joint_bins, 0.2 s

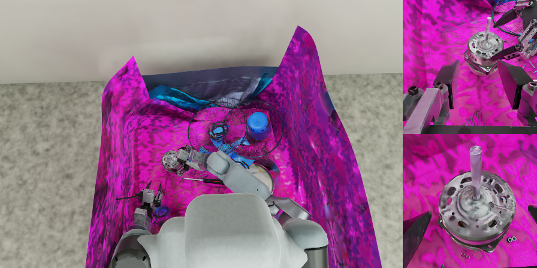R joints -48 80 -21 72 0 -24 -27, 398 163 101, 25 66 -71, 94 -35 0, 101. L joints 118 -68 -31 -116 -13 2 2, 270 233 215, 82 -17 -55, -21 -98 0, 40. Camera 36 47 1583, 31 -1 -95, -3 -100 0

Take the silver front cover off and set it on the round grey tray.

129 131 127 121 128 131 129 255 128 128 128 128 128 128 128 101
